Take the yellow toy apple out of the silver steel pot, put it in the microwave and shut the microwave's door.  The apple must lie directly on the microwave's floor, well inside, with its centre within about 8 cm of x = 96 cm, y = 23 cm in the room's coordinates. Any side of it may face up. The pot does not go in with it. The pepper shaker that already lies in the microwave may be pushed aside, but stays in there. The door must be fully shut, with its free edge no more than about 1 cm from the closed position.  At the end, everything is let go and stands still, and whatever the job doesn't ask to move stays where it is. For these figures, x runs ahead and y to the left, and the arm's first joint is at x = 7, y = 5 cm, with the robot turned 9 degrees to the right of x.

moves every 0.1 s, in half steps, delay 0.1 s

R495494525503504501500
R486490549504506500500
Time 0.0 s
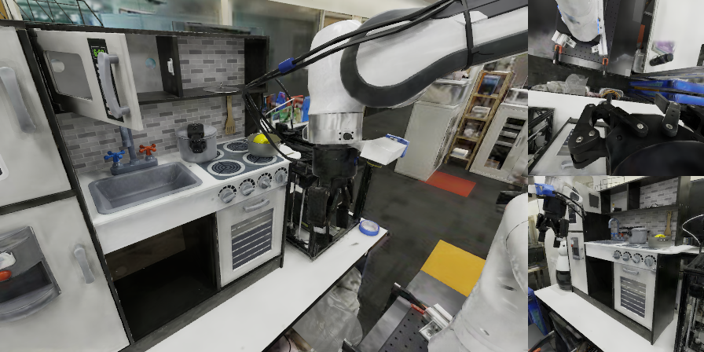C527 R532583340507596471439481423087e631491306

R480484577507510501500
R474480596508512503500
R469478605510512502500
R474482582506508499500
R473482580506508499500
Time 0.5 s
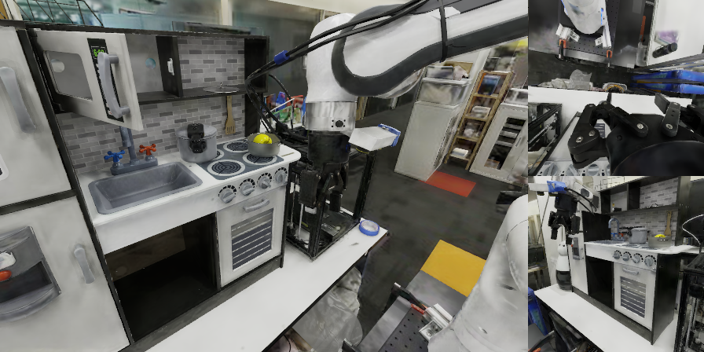C527 R530580353503597475434483427087e628489309

R471482586509510500500
R470478597509510500500
R476482581506510499500
R475480584506510499500
R473480589509510500500
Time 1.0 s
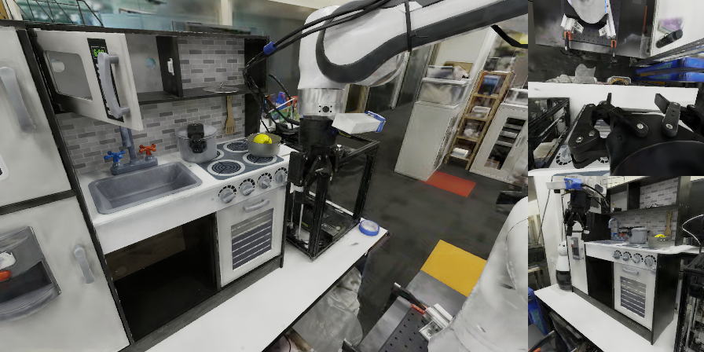C527 R526577367501598478430485430087e621487313

R471478599511512499500
R476482581509510500500
R475482584508512498500
R473482589508514498500
R471478599509514500500
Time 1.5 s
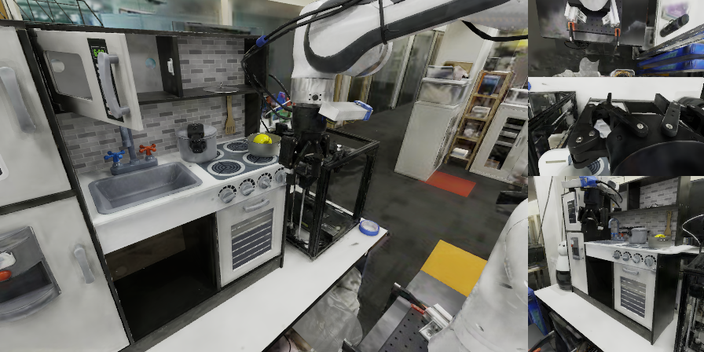C527 R522574381498599483427487433087e615486318

R475482584508512498500
R474482587508512498500
R473482589509514500500
R471478599511514499500
R477482583508512498500
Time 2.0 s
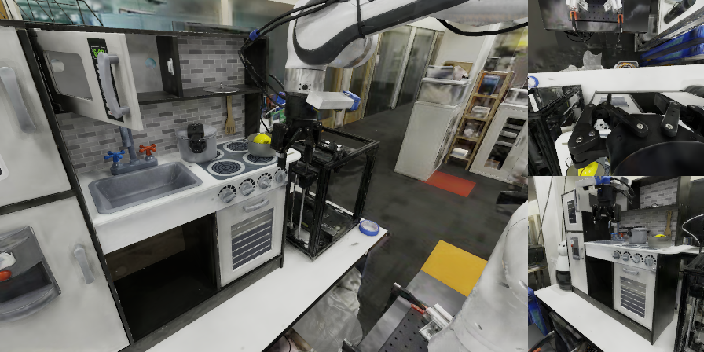C527 R518571395496599488423489438087e609486324

R476482586508512498481
R474482591509514500481
R470478602509516500484
R475482584508512498494
R474482587508512498500
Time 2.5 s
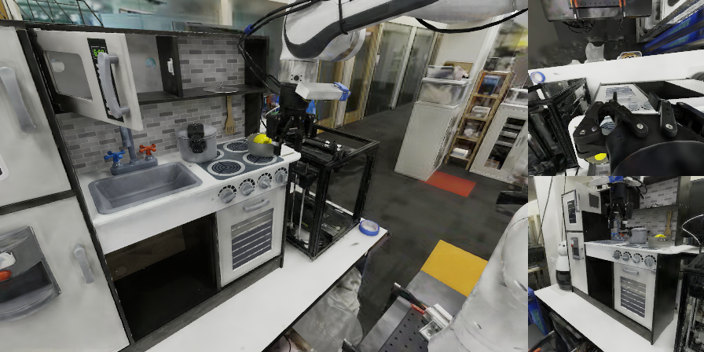C527 R514568410494600492419491442067e603487331

R474482591508514498500
R472478601509514500500
R477482585509512500500
R477484588509512500500
R475486593509514500500
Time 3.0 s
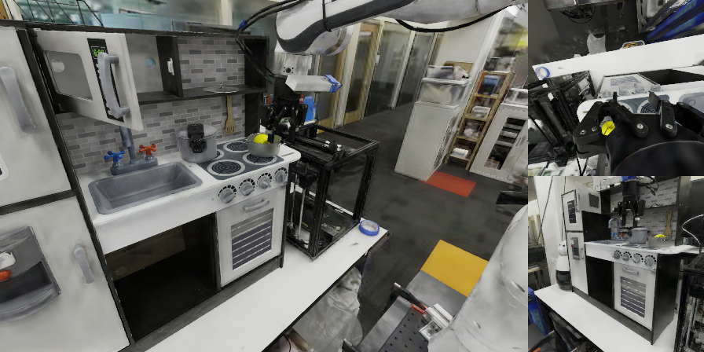C527 R511565423493600497416493447067e597489339

R471484604509516500500
R477488588508514498500
R474492591508514498500
R473496594509514500500
R471496604511516499500
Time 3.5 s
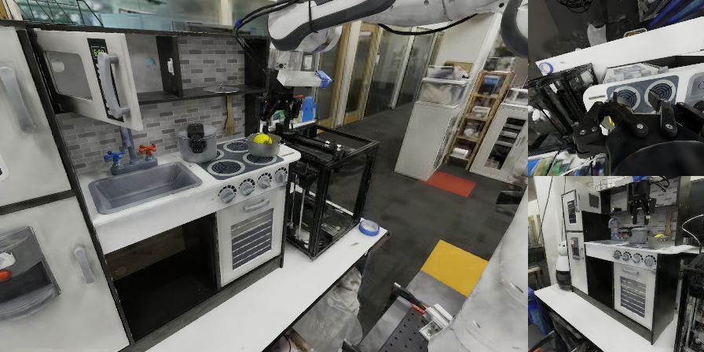C527 R507564438492600502412494453067e592492346

R477496588509514500500
R476502586509514500500
R476506581509514500500
R478508578509512500500
R482508572509512500500
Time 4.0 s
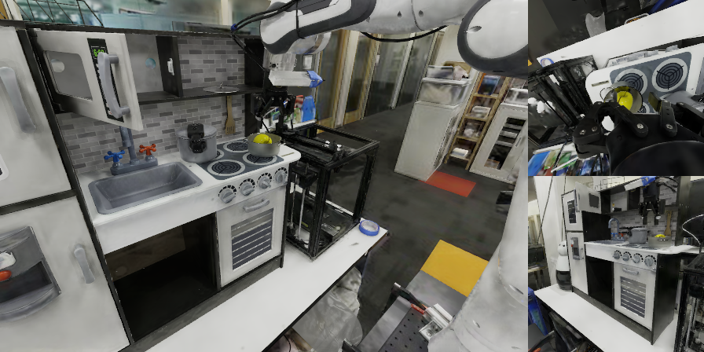C527 R503565451491599507409495459067e586496354

R485506563506510499500
R488502548506508499500
R489502541506508499500
R492502538504508500500
R493502535504506500500
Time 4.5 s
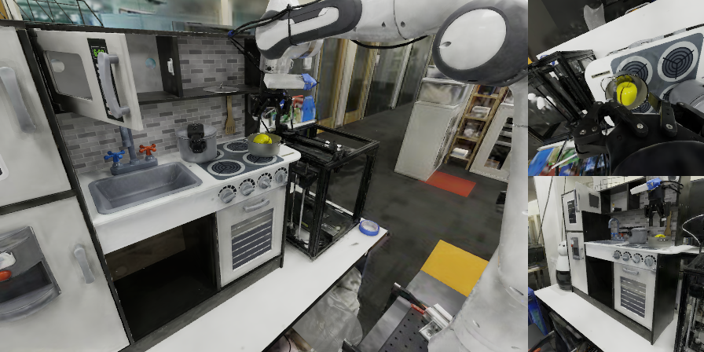C527 R501567458491599510408496462067e583499358

R493504535504506500500
R495504534504506500500
R495504534506508499500
R495502530504506500500
R496500524504506498500
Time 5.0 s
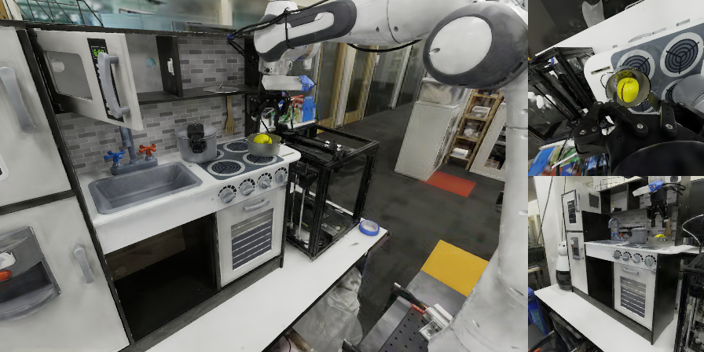C527 R500568461491599511407496464067e581501360

R496498520
R499498516
R501498515
R502498513
R501498511
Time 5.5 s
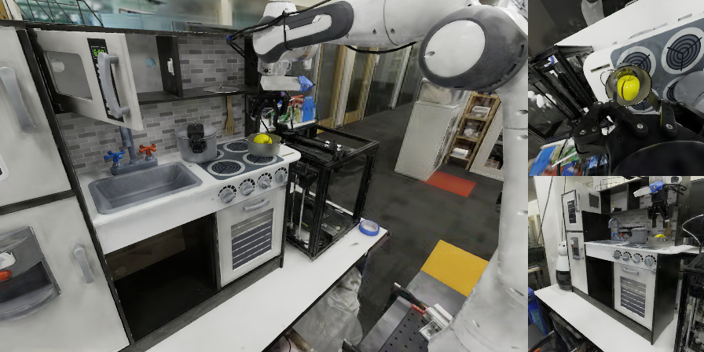C527 R500568463491599512406496465067e580502361

R501498506
hold
hold
R504500498
R503500496
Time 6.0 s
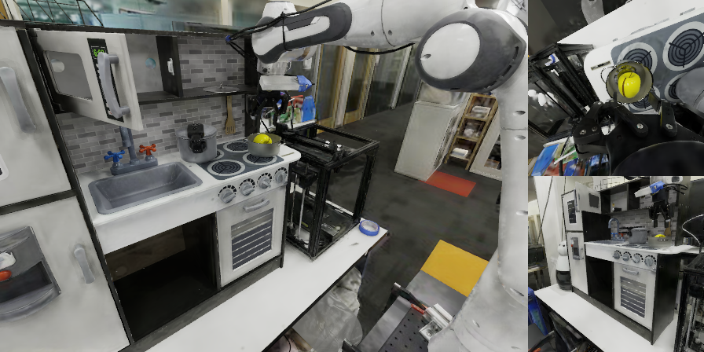C527 R500568464492599513406497466067e580503362

R503500496
hold
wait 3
R498520501
R496542502
R495564503
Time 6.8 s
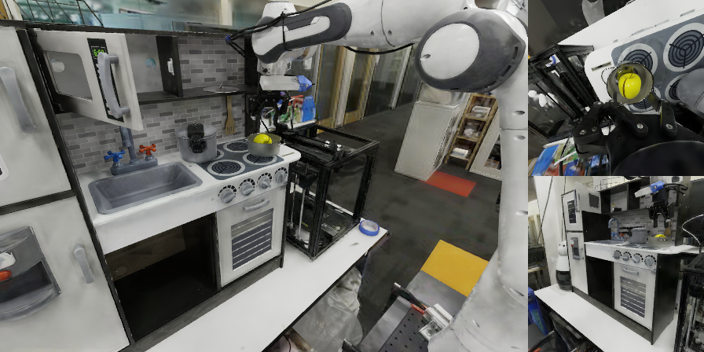C527 R500569464493599512406497466067e580503362

R494574505500498500500
R491564504
R493554504
R493544504
R494536501
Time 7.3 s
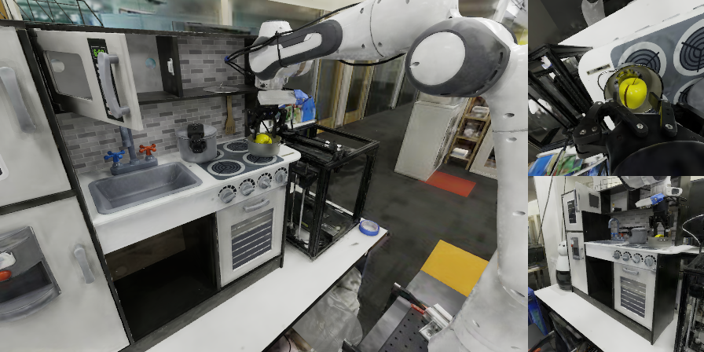C527 R499580465494599510406498466067e578505364

R494532501
R496528500
R495522498
R495520498
R495520498
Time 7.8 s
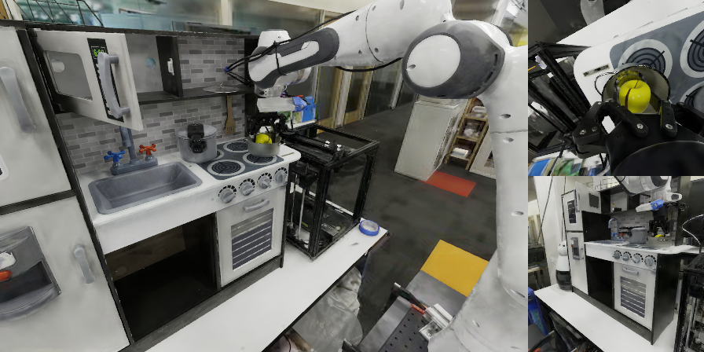C527 R499585465494599510406498466067e577506365

R493522499
R493522499
R495518498
R495512498
R495508498
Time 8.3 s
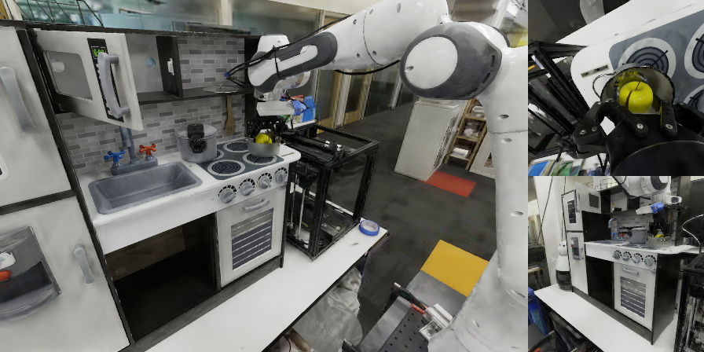C527 R499587465494599510406498466067e577506365

R495506498
R495504498
R495504498
R497504495
R499502494
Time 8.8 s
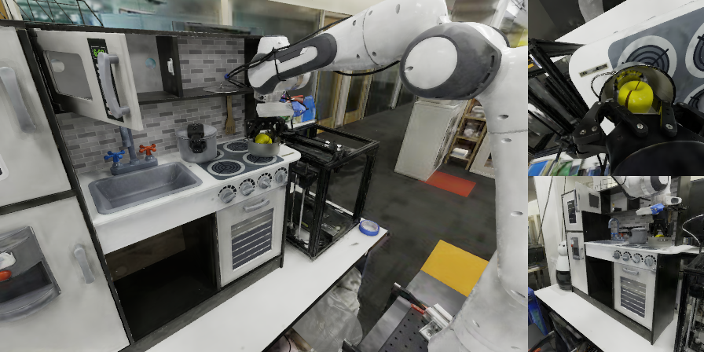C527 R498588466493599511406497466067e577506365

R501498493
R504494494
R504494494
R504496496
R503496496
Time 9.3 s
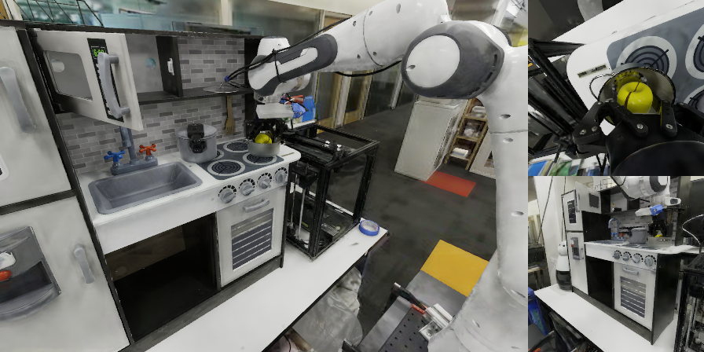C527 R498588465493599512406497465067e577506365

hold
hold
hold
hold
R499502503498498501460
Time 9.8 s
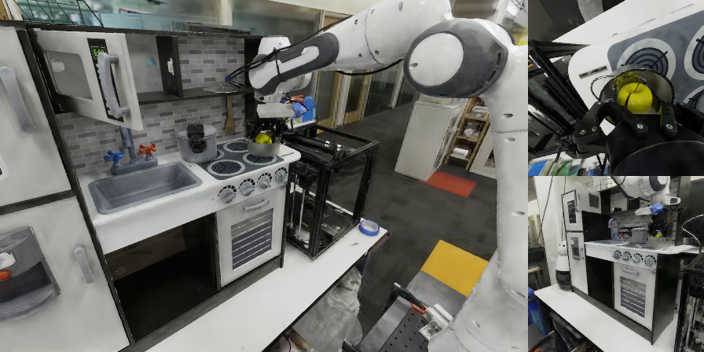C527 R498588465493599512406497465067e578505364

R499502503498498501460
R499502503498498501460
R499502503498500501460
R499502503498500501460
R499502503498500501460
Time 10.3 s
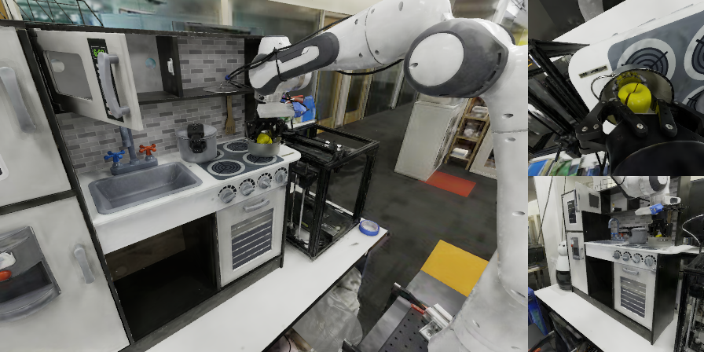C527 R498588465493599512406497465057e578505364

R499502503498500501460
hold
hold
hold
hold
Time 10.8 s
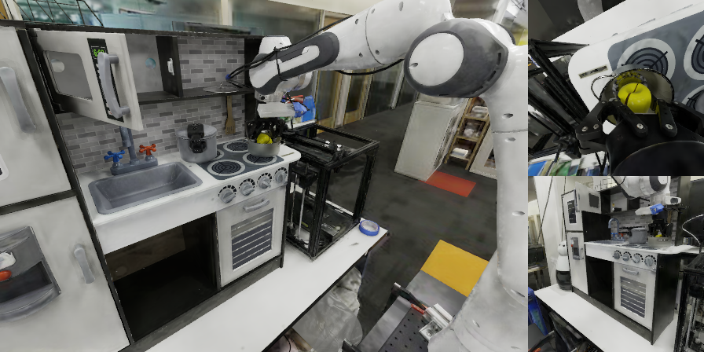C527 R498588465492599511407496465057e578505364

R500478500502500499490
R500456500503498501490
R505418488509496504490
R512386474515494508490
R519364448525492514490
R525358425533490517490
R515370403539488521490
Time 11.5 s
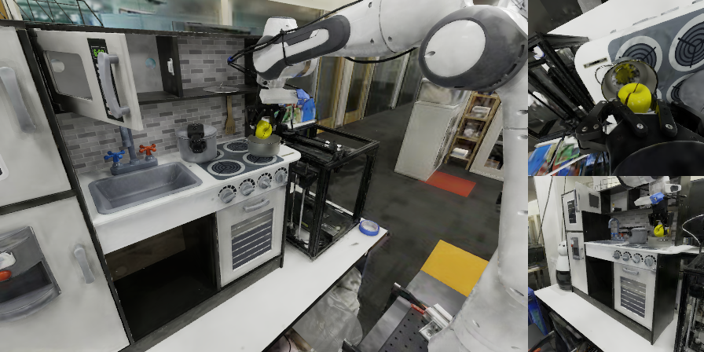C527 R497570464484596521408493461051e583499357

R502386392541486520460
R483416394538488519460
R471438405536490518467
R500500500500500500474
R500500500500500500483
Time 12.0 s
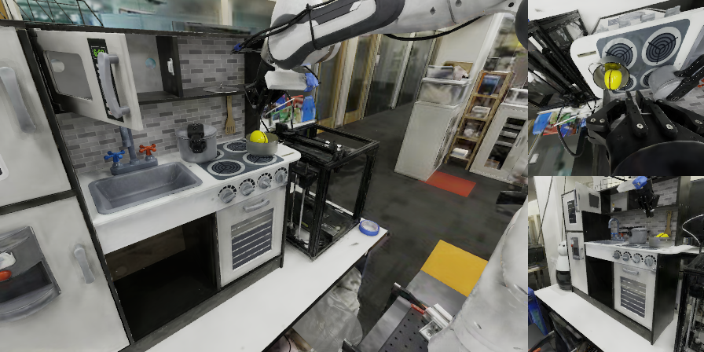C527 R492553450471588537413492451007e594490342

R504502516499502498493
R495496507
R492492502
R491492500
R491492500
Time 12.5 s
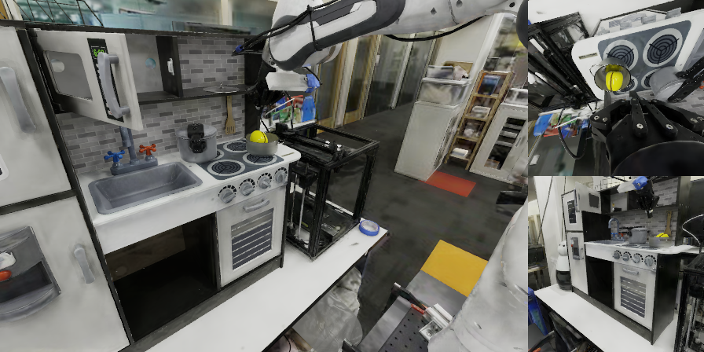C527 R494554452472589537412492453000e594490342

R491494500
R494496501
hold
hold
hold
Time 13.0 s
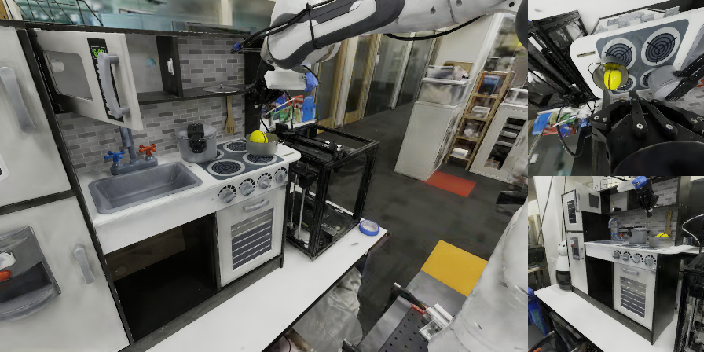C527 R492553452471588537413492452000e594490342

hold
hold
hold
hold
R505514511493504499540
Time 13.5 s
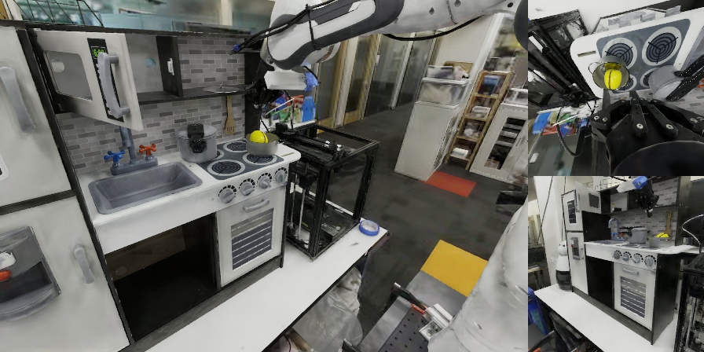C527 R492553452472588537413492452000e593491343

R509528522485506496540
R513546536477508494540
R513552545472510494540
R505542538476506496540
R502536535479504497537
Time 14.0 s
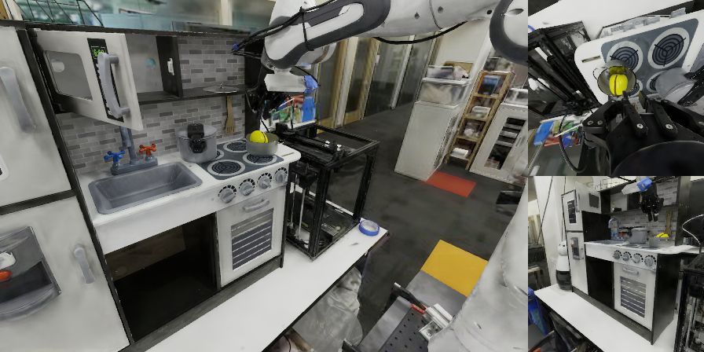C527 R496560457478593529410492457039e590493348

R498528528479504497529
R501524524480504496519
R500520522481502498510
R499516516485502501500
R498512514487502502500
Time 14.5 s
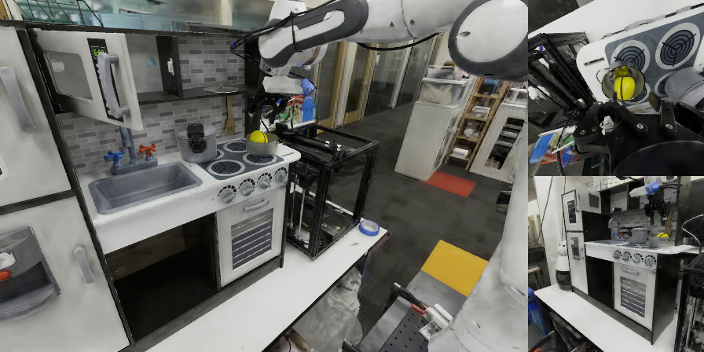C527 R497565462482596521408491461067e585497355

R499512512487502502500
R500510509487500502500
R500512509487500502500
R500512509489500501500
R499508507492500502500
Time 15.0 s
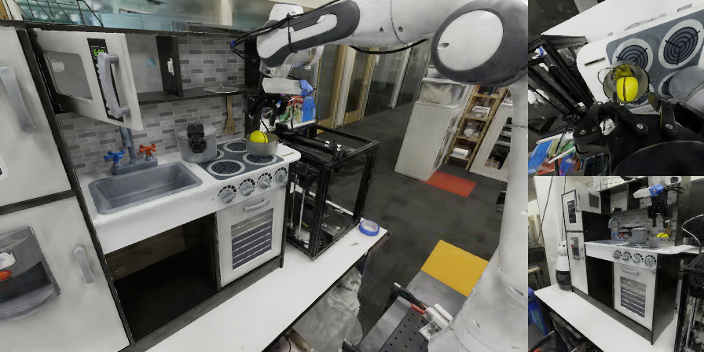C527 R497568464483597516408490462067e583500358

R497502504492500502500
R497500499493500504500
R498498496493500504500
R498498496495500503500
R500498496495500503500
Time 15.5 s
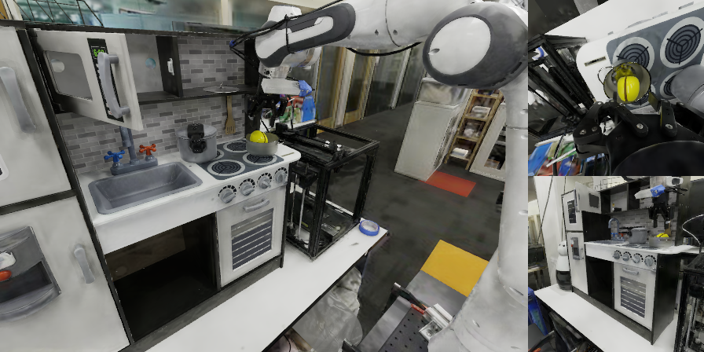C527 R497569465484597515408490463067e582501360

hold
hold
hold
hold
hold
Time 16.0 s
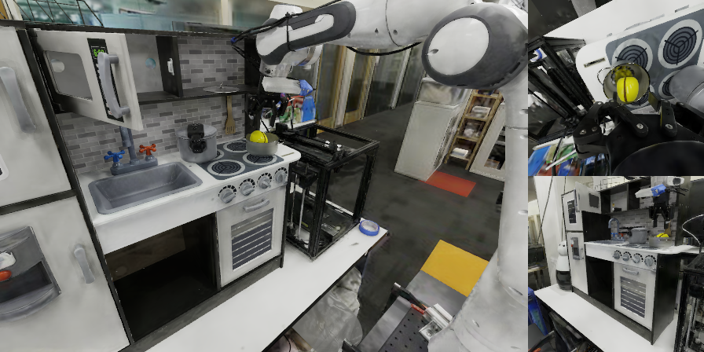C527 R497568465483598513408488463067e582501361

hold
R501520502
R500540504498500501500
R498558505
R497564508
R497556508
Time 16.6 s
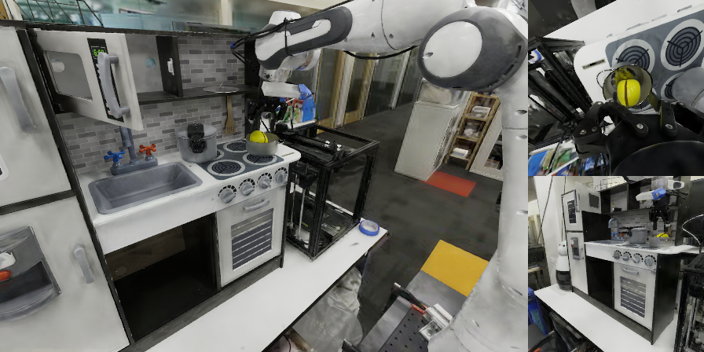C527 R497574465483598511408488463067e581502362

R496546506
R496536504
R496530504
R496526502
R496522502
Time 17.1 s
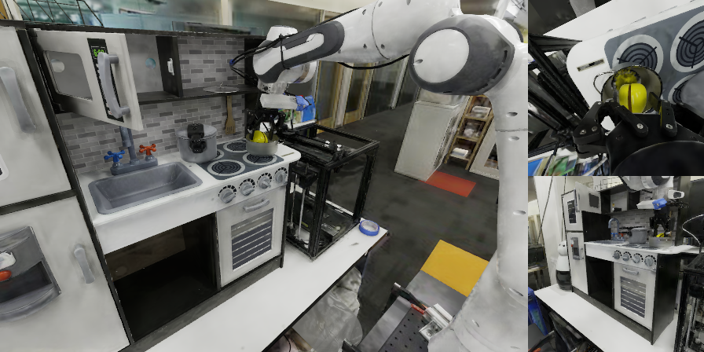C527 R496582466483598511408488463067e579504364

R496522502
R496520500
R496522500
R496516500
R497512499
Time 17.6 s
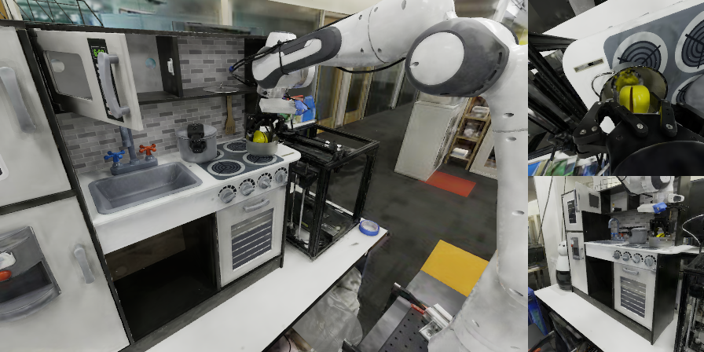C527 R496585467484598511408488463067e579505364

R496506497
R496504497
R498504496
R498504496
R499502494
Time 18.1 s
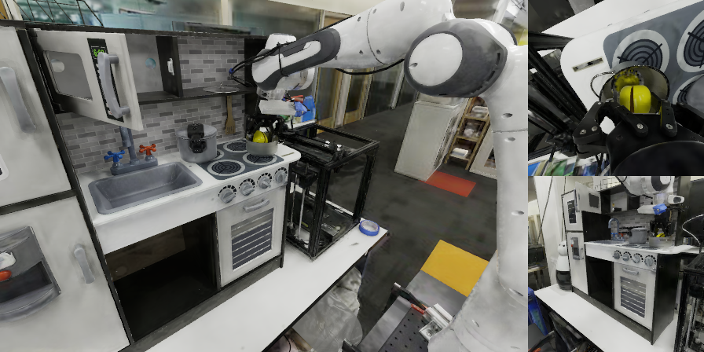C527 R495586468483598512408488463067e578505365

R501500493
R503496492
R503494492
R504492494
R503494496
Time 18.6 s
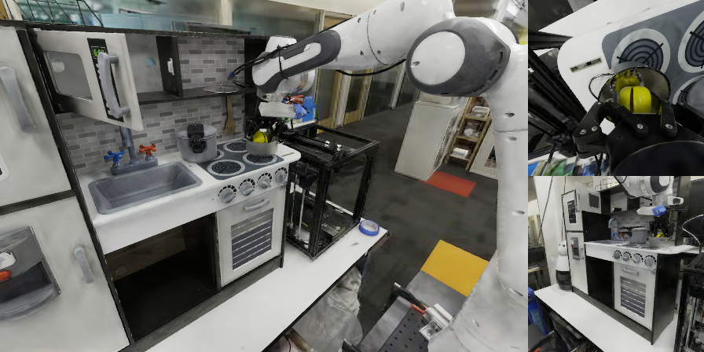C527 R495586467482598512408488463067e579505364

hold
hold
hold
hold
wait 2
R499502503500500500460
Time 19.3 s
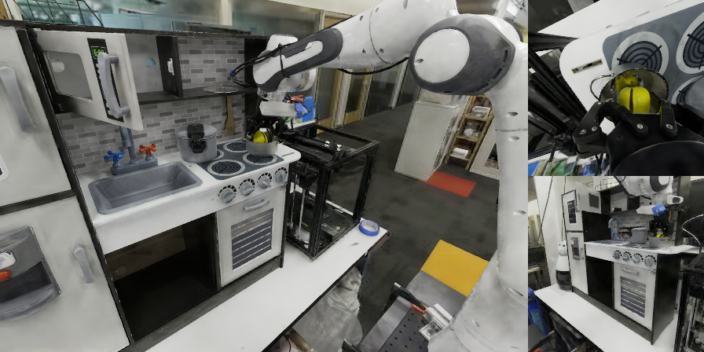C527 R496586466482598512408488463067e579504363

R499502503500500500460
R499502503500500500460
R499502503499500498460
R499502503499500498460
R499502503499500498460
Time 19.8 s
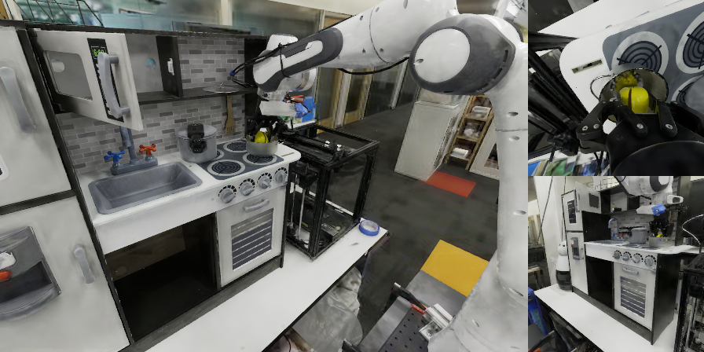C527 R495585466482598512408488463055e579504364

R499502503499500498460
hold
hold
hold
hold
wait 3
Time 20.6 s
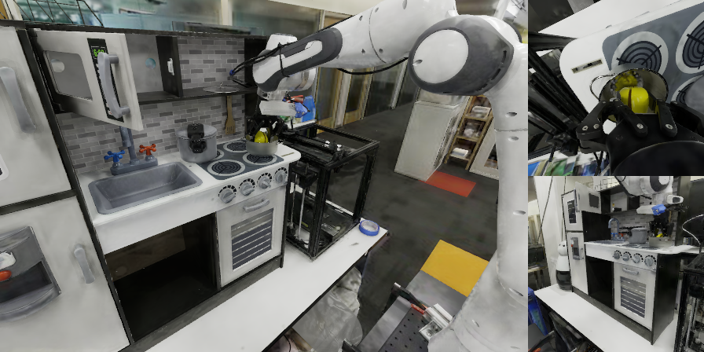C527 R495585466482598512408488463055e579504364

hold
hold
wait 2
R504476498503500501490
R507450496504498503490
R515410481513496507490
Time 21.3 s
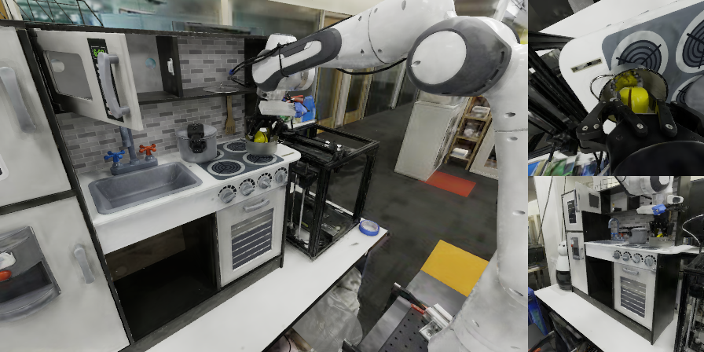C527 R495585467482598512408488463055e580503362

R525374465519494511490
R532350435530492516490
R537344408537490520490
R538390414529490514490
R517408400531490518490
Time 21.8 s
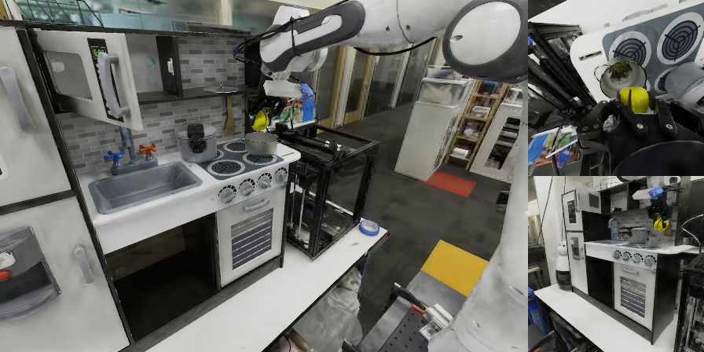C527 R496561462474593526411487457055e587496353

R494418398537488520490
R467432402538490522490
R453442405535492521490
R448452414531494518490
R465464435523496515490
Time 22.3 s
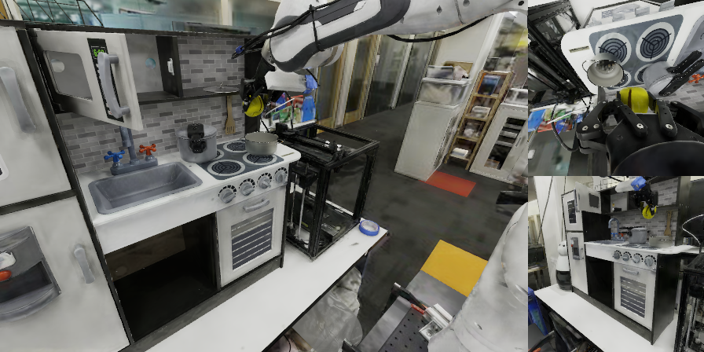C527 R487549448463583542415488448055e596489339

R463466443521496516490
R455464446524496517490
R444460441525496519490
R455466444519496515490
R454464443519496515490
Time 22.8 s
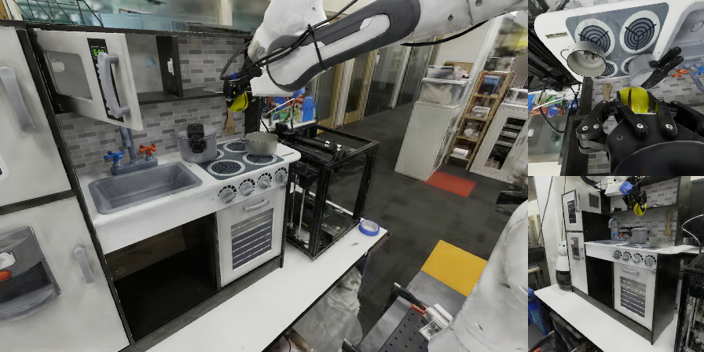C527 R475545440455573551418490443055e596488336

R450460444521496516490
R439456441525494519490
R451466446520494517490
R446468444518494518490
R438466446520492517490
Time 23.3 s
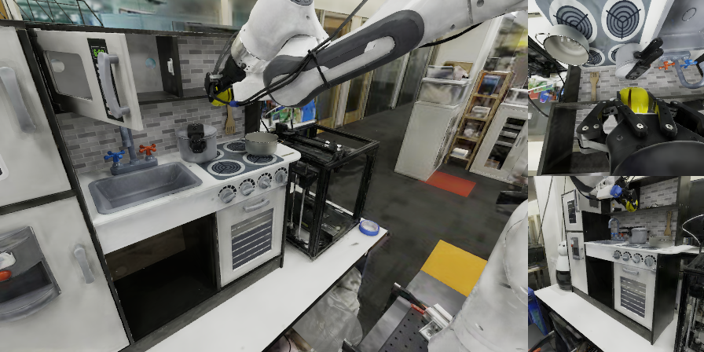C527 R465539433449563559421493440055e595489336

R427464443522492518490
R436468452517492516490
R429464452516492519490
R424460451519490520490
R415456446521490521490
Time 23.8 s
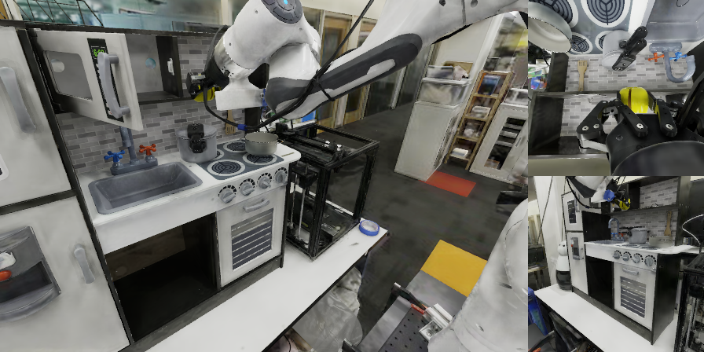C527 R454535426443550566423497436055e593489336

R427464452515490517490
R427466452514490515490
R433466455514492515490
R437466458513492513490
R444470459512494512490
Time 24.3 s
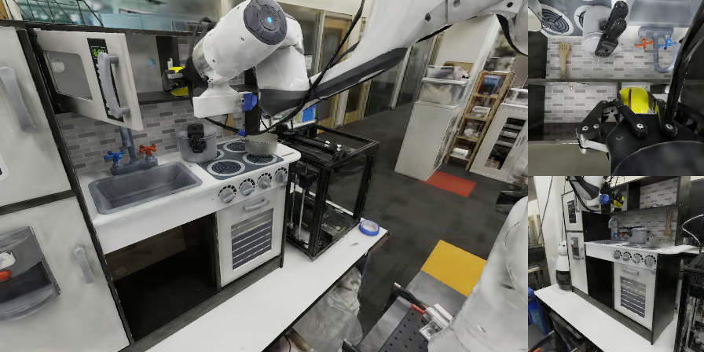C527 R442530419437537568427499432055e588491338

R453474463510496511490
R465478470507496510490
R471482474504496509490
R477484476504496507490
R479484475504496507490
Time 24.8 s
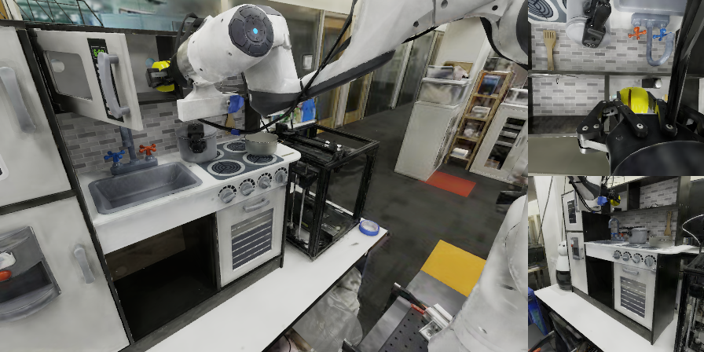C527 R436527416434531569428500431055e585492339

R477484471505496506490
R477486471505496506490
R477486471503496505490
R480488474503496505490
R487490478
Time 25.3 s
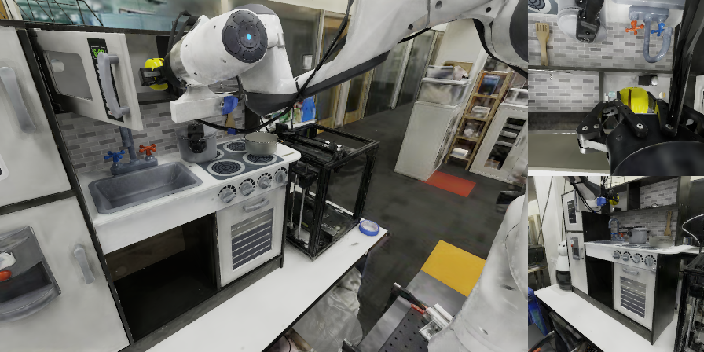C527 R433526414433527569428501430055e583493339

R492492479
R495492480
R495492480
R496492479
R498494483
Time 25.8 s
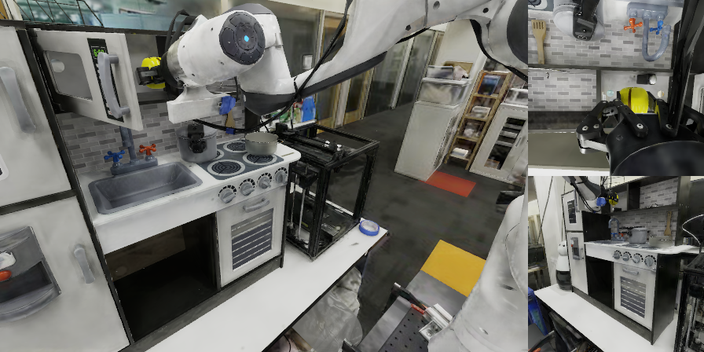C527 R431525413432526569429501430055e582493340

R501496488
R504496496
R506498499
R507498501
R507498501
